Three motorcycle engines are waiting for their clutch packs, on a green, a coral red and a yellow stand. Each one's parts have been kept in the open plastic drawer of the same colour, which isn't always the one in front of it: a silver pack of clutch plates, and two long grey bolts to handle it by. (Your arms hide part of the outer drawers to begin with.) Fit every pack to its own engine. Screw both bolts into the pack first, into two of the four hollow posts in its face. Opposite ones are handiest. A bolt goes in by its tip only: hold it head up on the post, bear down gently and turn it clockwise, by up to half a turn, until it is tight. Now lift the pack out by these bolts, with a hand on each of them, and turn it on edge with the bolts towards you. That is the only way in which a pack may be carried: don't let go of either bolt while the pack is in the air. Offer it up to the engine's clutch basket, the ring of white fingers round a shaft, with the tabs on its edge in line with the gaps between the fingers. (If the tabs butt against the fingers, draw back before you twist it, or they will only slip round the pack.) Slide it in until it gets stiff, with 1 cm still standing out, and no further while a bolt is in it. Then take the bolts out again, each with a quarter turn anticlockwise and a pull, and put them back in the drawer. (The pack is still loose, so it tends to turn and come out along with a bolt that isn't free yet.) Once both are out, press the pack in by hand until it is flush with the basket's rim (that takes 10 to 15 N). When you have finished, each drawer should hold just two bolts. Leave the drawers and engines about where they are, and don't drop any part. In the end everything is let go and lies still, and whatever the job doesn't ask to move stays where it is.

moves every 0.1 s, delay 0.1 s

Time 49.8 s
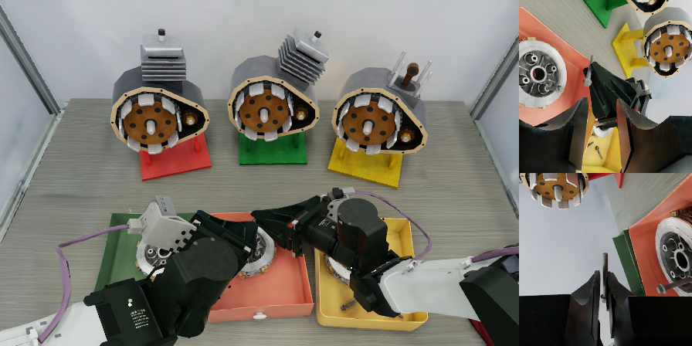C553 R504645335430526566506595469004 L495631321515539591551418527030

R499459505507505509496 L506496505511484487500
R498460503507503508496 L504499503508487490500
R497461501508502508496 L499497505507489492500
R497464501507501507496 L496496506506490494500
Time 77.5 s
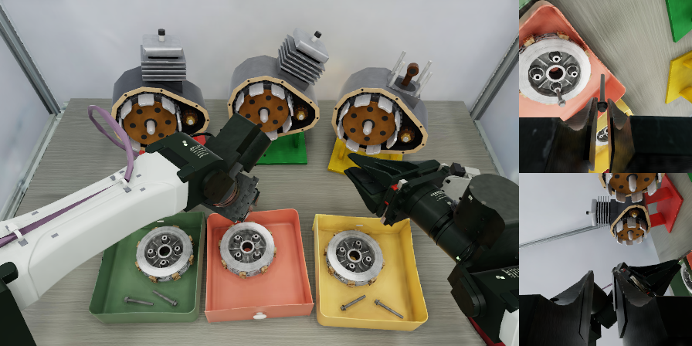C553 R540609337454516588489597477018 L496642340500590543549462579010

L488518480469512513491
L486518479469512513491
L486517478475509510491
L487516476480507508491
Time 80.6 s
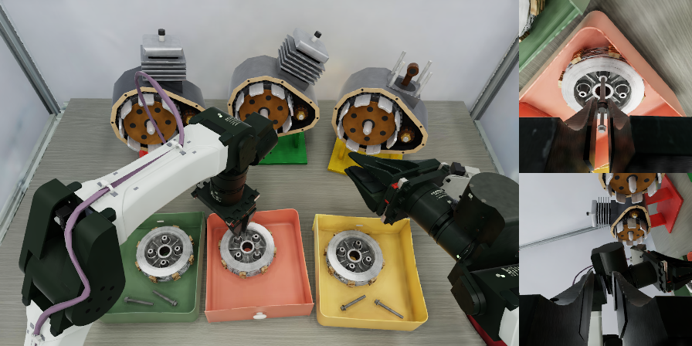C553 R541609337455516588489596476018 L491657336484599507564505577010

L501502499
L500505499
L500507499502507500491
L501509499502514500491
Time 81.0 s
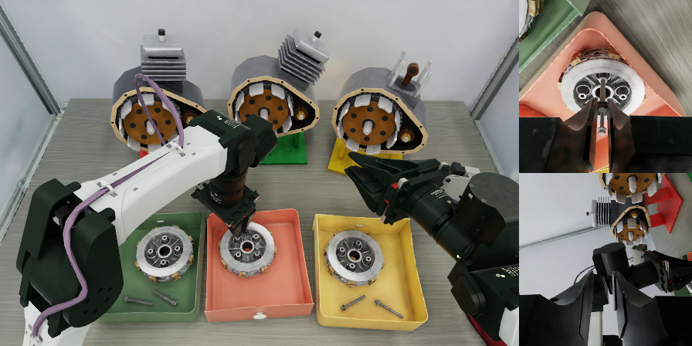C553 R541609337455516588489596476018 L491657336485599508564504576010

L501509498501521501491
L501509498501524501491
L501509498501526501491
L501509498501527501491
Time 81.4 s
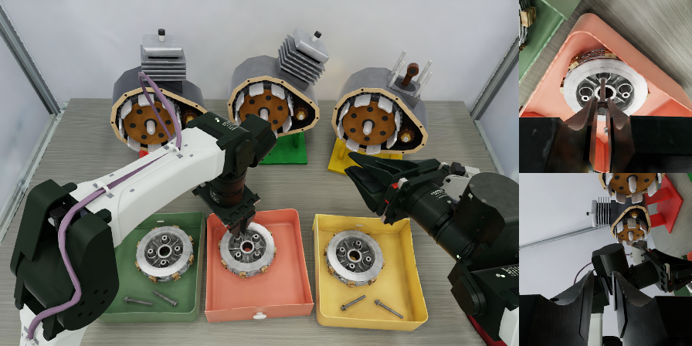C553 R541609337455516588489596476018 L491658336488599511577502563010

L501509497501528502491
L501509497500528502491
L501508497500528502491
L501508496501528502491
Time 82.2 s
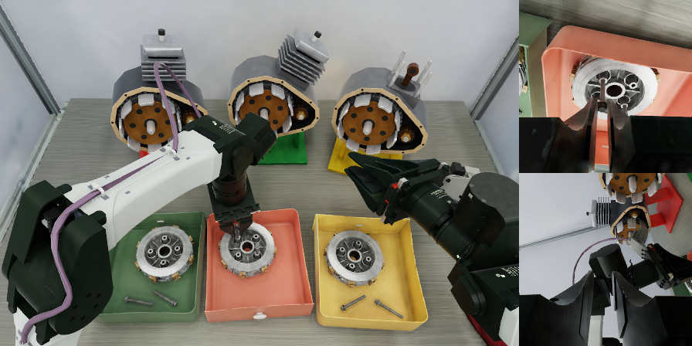C553 R541609337455516588489596476018 L492658336495599516597501524010

L500508495500509502491
L500508495500505502491
L500508496500504502491
L500508495500503502491
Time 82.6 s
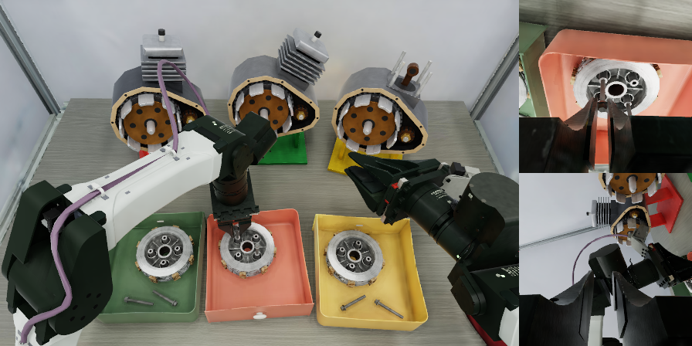C553 R541609337455516588489596476018 L492658336496598517599501516010

L500508496500503502491
L500508496500502502491
L500508496500502502491
L500508496
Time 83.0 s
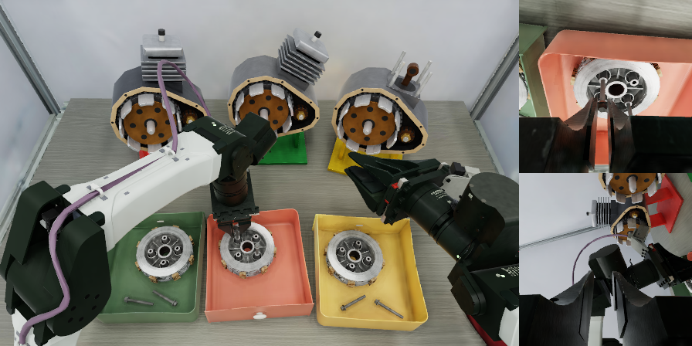C553 R541609337455516588489596476018 L492658336497598517599501515010

L500508496
L500508496
L500508496
L500508496500509503491
L500508496500517503491
L500508496500524503491
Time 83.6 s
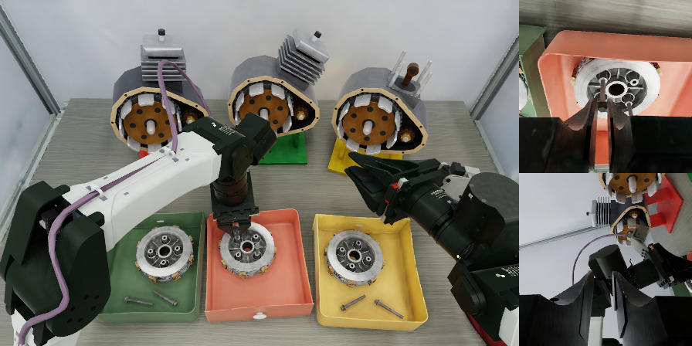C553 R541609337455516588489596476018 L492658336497598518599501510010

L500508496500528502491
L500508496499530502491
L500508496499531502491
L500509496499531503491
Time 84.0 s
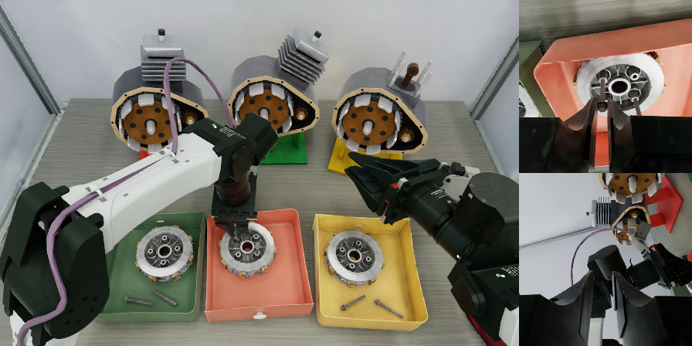C553 R541609337455516588489596476018 L492658335502598519599501485010

L500509496500531502491
L500509496500531502491
L500508496499531502491
L500507496499531502491
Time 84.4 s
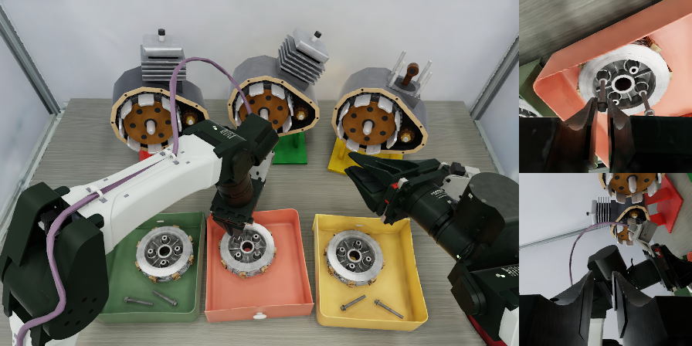C553 R541609337455516588488596476018 L492658335507598519591502458010

L499507496499531502491
L499506496500531502491
L499506496500531503491
L499505496500531503491
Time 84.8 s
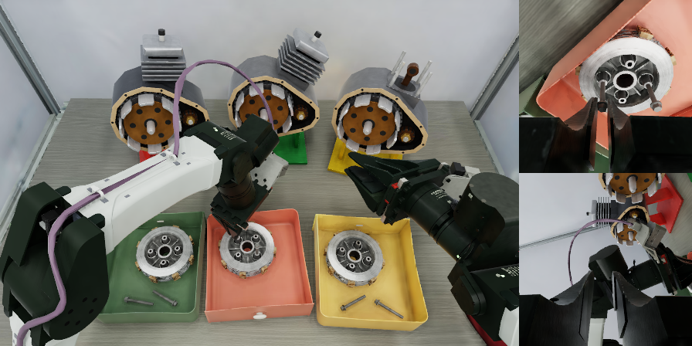C553 R541609337455516588488596476018 L493659335512598516575502434010

L499504496500531503491
L499504497499531502491
L499503497499531502491
L499503497499531502491
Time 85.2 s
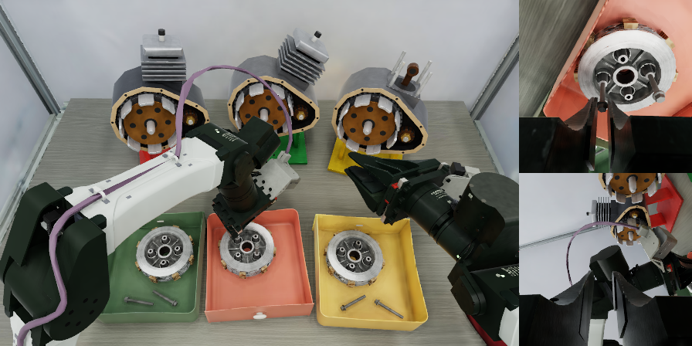C553 R541609337455516588488596476018 L493659335515598514557503418010

L499503497499531502491
L499503497500531502491
L499503498500531502491
L499504498500531502491
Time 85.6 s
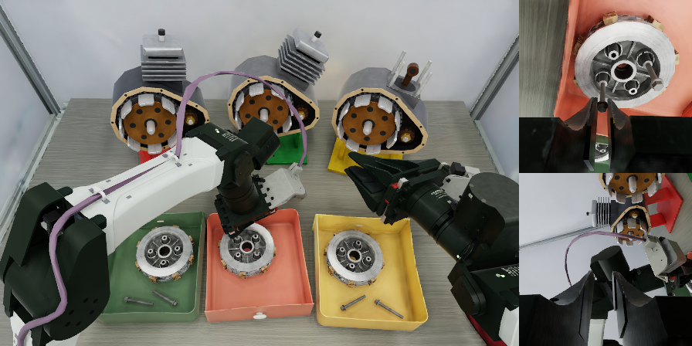C553 R541609337455516588488596476018 L493659334519598509529503404010

L499504498500531502491
L499504498500531502491
L500503498500532502491
L500503498499532502491
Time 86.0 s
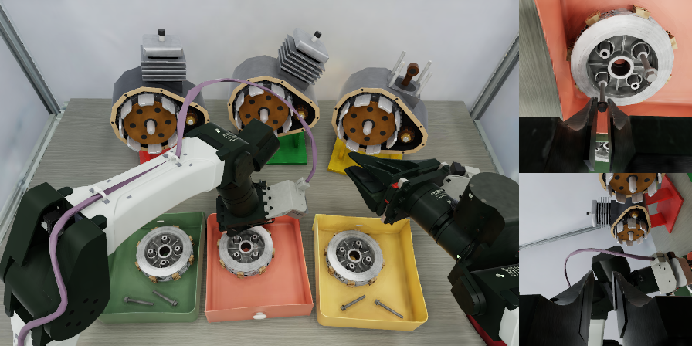C553 R541609337455516588488596476018 L492659334520598505506504400010

L501503499499532502491
L500503499499532502491
L500503499500532501491
L500503499500532501491
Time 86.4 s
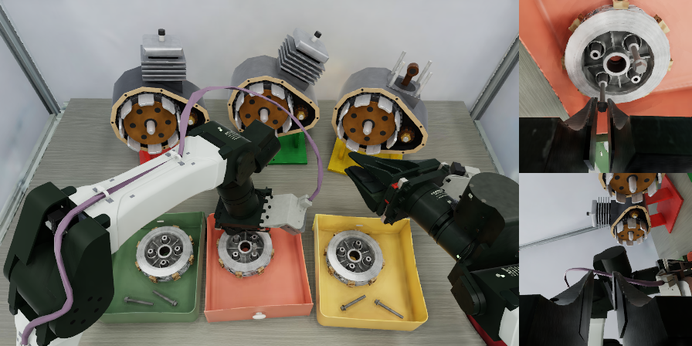C553 R541609337455516588488596476018 L492659334520598499474505403010

L500503499500532501491
L501503499500532501491
L501503499500532501491
L501503499499532501491
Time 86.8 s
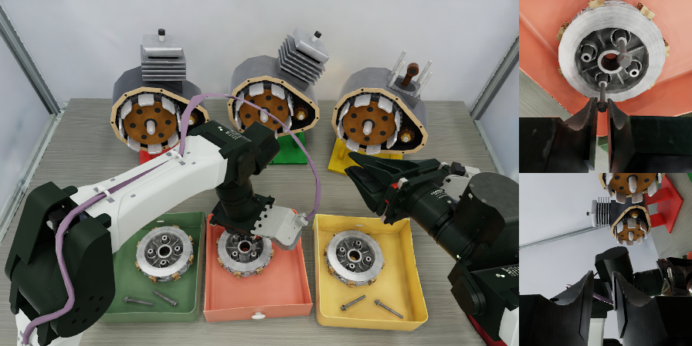C553 R541609337455516588488596476018 L492659334519598496452505413010

L500503499499532502491
L500503499499532502491
L499503498499532502491
L499503497499523502491
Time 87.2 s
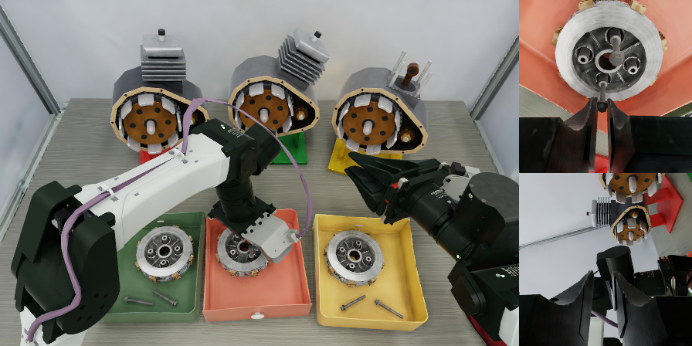C553 R541609337455516588488596476018 L492659334517598491427506432010

L498503497499515502491
L498503497498508502491
L498503497498505502491
L498501497498503502514
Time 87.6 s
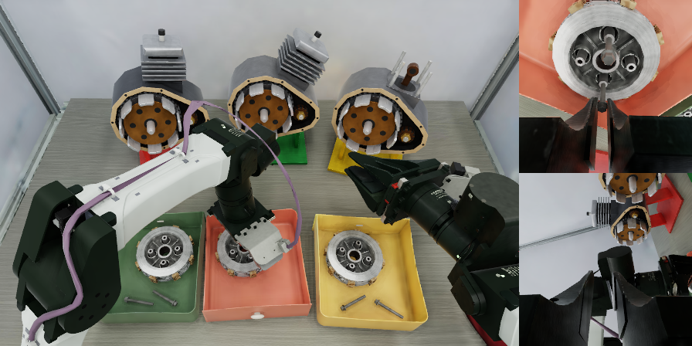C553 R541609337455516588488596476018 L492659334516598489420506441009

L498500497498502502514
L498500497498501502513
L500497499
L500488502
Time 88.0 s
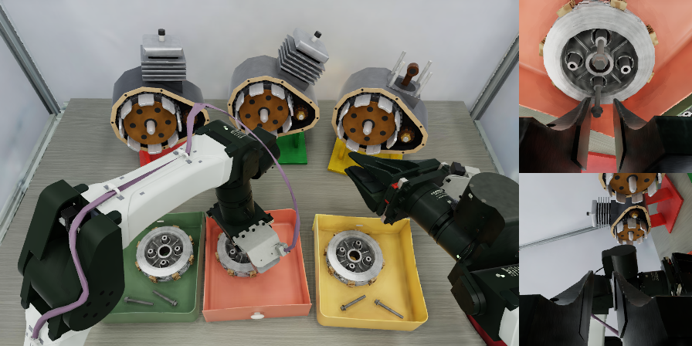C553 R541609337455516588488596476018 L491661333513598487418503443022

L499481504
L498474505
L497470504
L496477502
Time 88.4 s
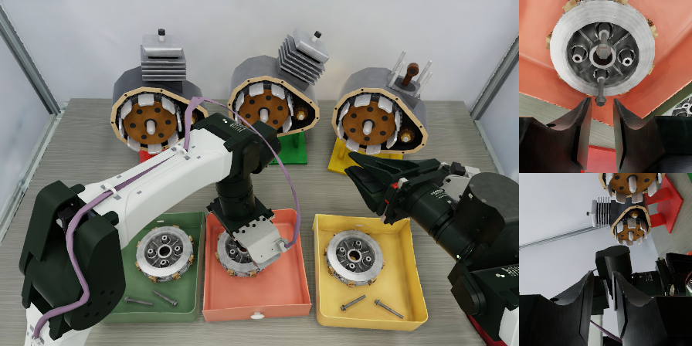C553 R541609337455516588488596476018 L492656335513598488417504444022

L495486500
L495495498
L497497499
L498496501
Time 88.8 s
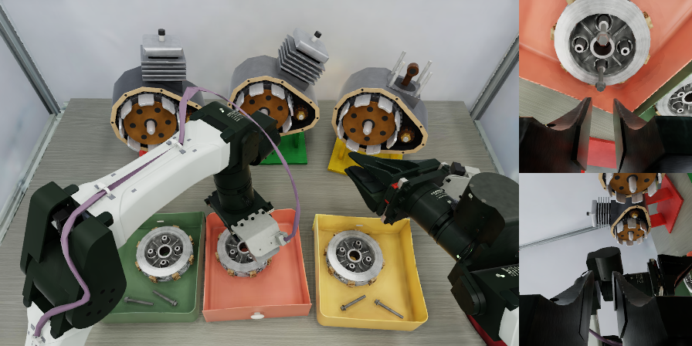C553 R541609337455516588488596476018 L491653335512598487417503444022

L499495501
L499495502
L500496501
L501496500
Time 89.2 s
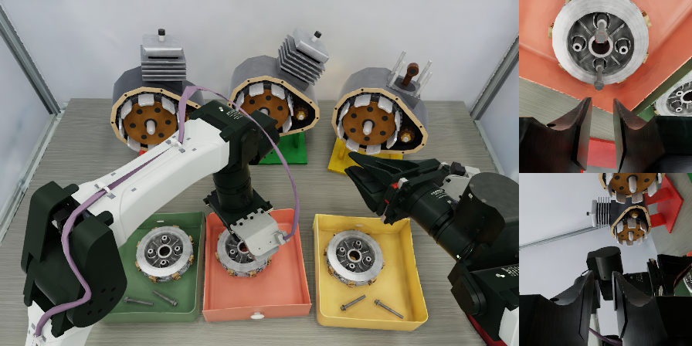C553 R541609337455516588488596476018 L490652335512598487417503444022

L501497499
hold
hold
hold
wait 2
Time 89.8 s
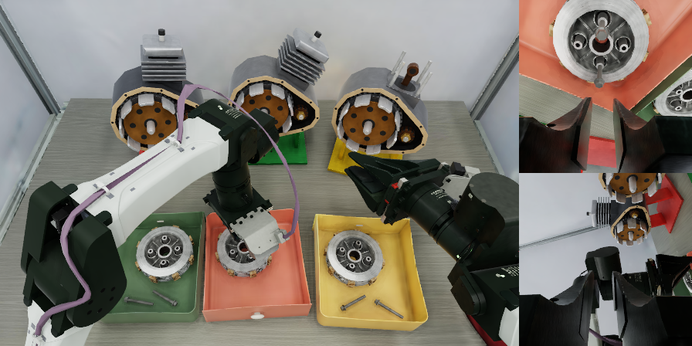C553 R541609337455516588488596476018 L490652335513598487418503443022

hold
hold
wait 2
R495504500503495495514 L500497495502493495509
R489508499507489490514 L500495491503486492509
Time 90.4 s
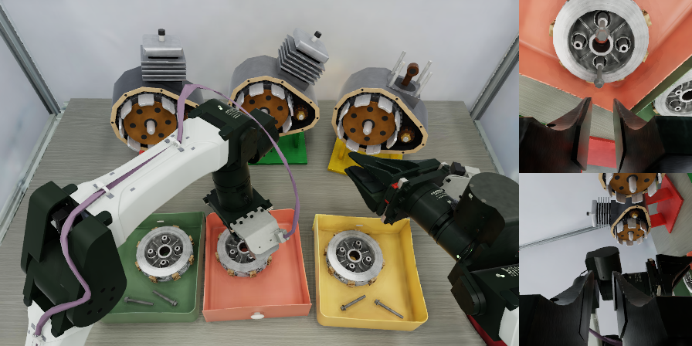C553 R541609337455516588489597477022 L490652335513598487418503442024

R485511499510484486510 L499493487504480488507
R482510497512481484500 L503487492507477485500
R481506496514479483500 L506488496509475484500
R480502495517478483500 L507491498509474483500
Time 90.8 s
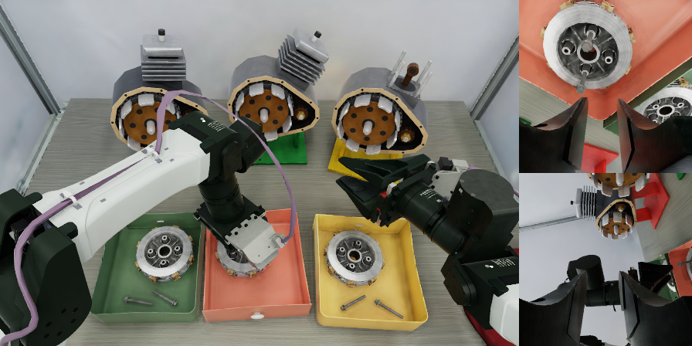C553 R537615337446519582502598479032 L488651328521597490429509430031

R478498496518477483500 L508495498508474484500
R477497496519476483500 L511495498508475483500
R477497496519476483500 L512494500508475483500
R478499495519476482500 L512493500508475482500
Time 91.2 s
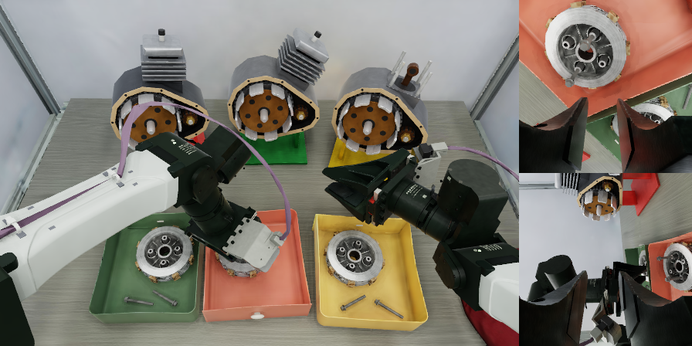C553 R532619337433519571522597494032 L486649324535594503452520415031

R479503494517477482500 L512492501508475482500
R478507492515477482500 L513492501508475482500
R477510491514476482500 L515492502509475482500
R477512491513476482500 L516493502509475483500
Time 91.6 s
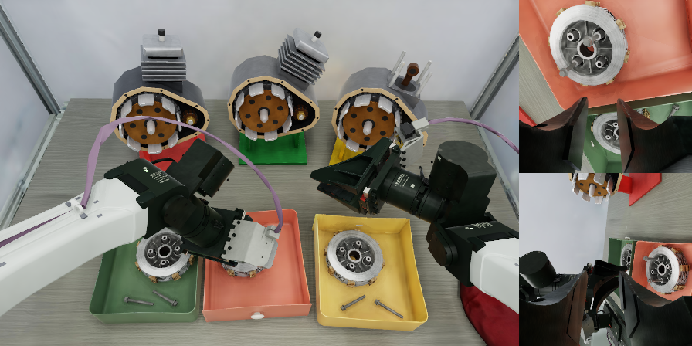C553 R527620338424521561537592514032 L486649320544588516477528407031

R478513491512476482500 L514493503509475483500
R479513490512476482500 L512492506510474484500
R479513489512476482500 L511492508510473484500
R480514488512476482500 L512491508511473484500
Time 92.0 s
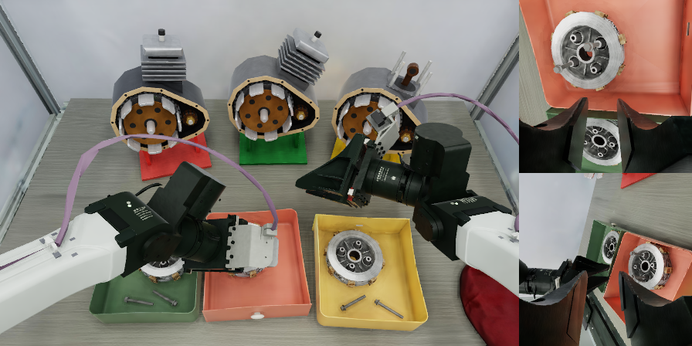C553 R522623338417529548547582533032 L487649317549582529502532405031

R480515488511476482500 L512491509511472484500
R481516487511476482500 L511490509511472483500
R482516487510477482500 L511489511511471483500
R483516486510477482500 L510489511512471482500
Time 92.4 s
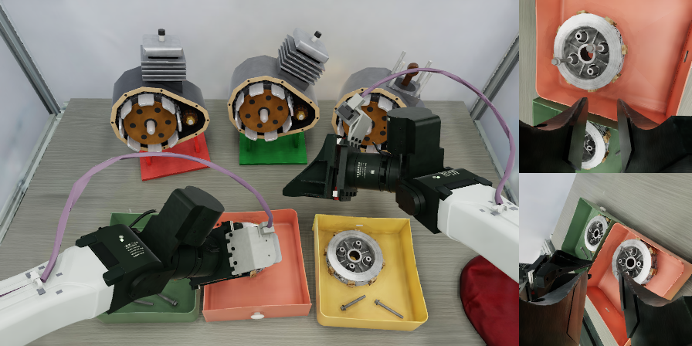C553 R516627338415538536552568552032 L489649314550575543527534410031

R483516486510477482500 L510489512512471482500
R484516487510477482500 L509489511512471482500
R486517488510478481500 L510488512512470482500
R487518488510478481500 L510487512512470482500
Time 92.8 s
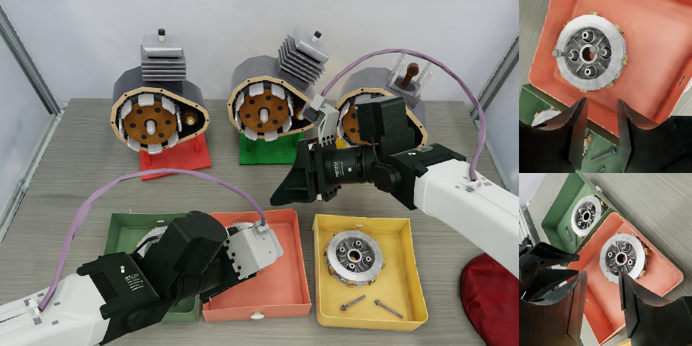C553 R510631337415548523549553569032 L490650313546568557550533420031

R488518488510479480500 L509487512512469482500
R489518487510479480500 L508488512512469481500
R489517487510479480500 L507491512511469481500
R490517488509479480500 L506494511511469482500
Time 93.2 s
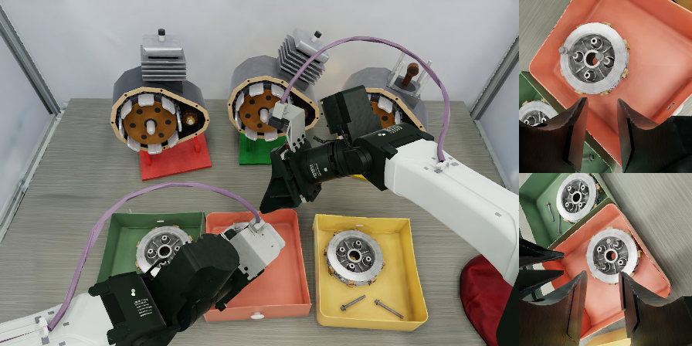C553 R506635337420558515544538582032 L493649312540560569569530434031

R491516488509479480500 L506496511510468483500
R491517488509479480500 L505497510510468483500
R492517487509479480500 L505497510511468483500
R492516487509479480500 L506494511511468482500
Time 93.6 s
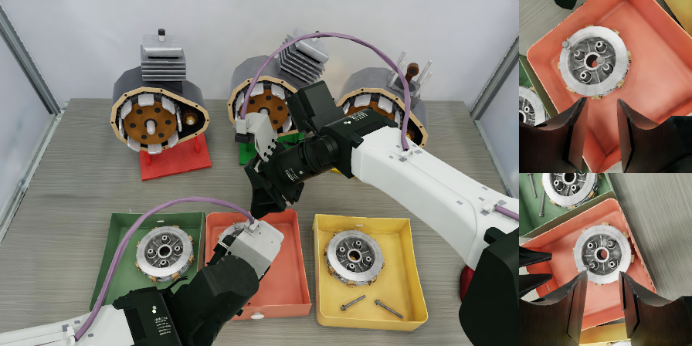C553 R500639337429570508532522592032 L495650312529554579585524453031

R493515488509479480500 L507492511512468481500
R494514488509479479500 L509489511512468480500
R494516488509480480500 L510489513513469481500
R495518488508482481500 L509492512512470482500
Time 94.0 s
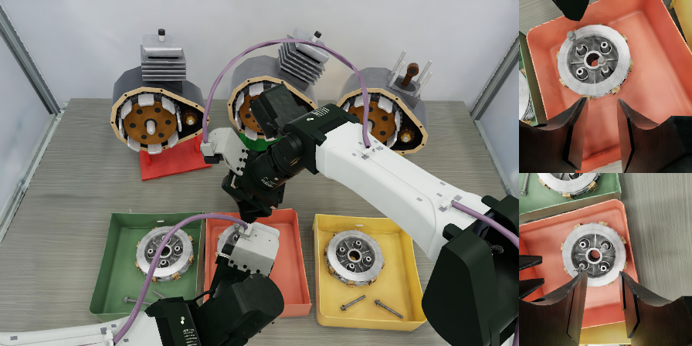C553 R495644337441581505514505599032 L498652313513547587597512479031

R500514488505487485500 L503494510510476488500
R502513490502491489500 L498498511509483492500
R504510492500495493500 L496499512508488495500
R502509493499497495500 L497500514508491497500
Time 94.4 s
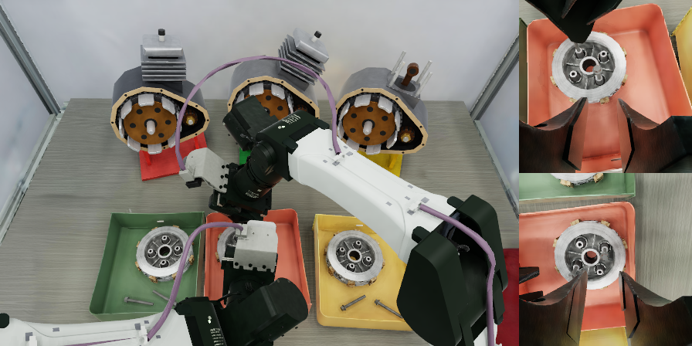C553 R493649336449586504504498600032 L500653314503544590600503495031

R500510492498497496500 L497502515507492498500
R498512491498497496500 L498501515507492497500
R497513491498497497500 L496499516507492497500
R497514491498497497500 L497499516507492497500
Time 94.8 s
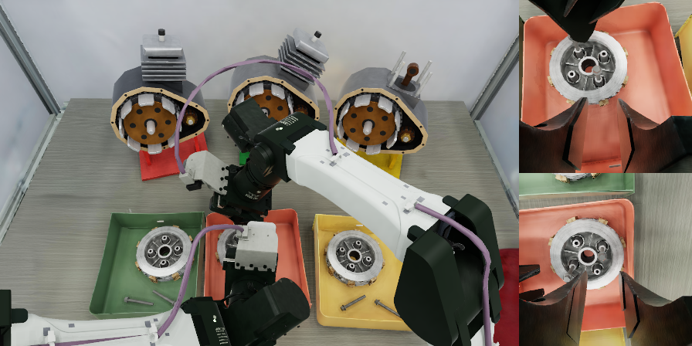C553 R493650336451587504504498600032 L500655316502544590600503496031

R497513490498497497500 L497498515507493497500
R498510491498498497500 L498497513507494498500
R499508491498498497500 L498496511507494498500
R500506491497498497500 L498495510507494498500
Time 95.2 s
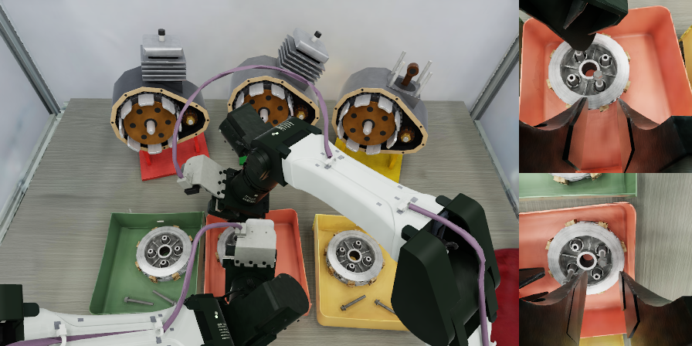C553 R492652336451587504503497600032 L500656317501543590600502498031

R501506490497498497500 L497496509506494499500
R501506490497498497500 L496496509506494499500
R501505490497498498500 L496495509506495499500
R501504490497498498500 L497495508506495499500
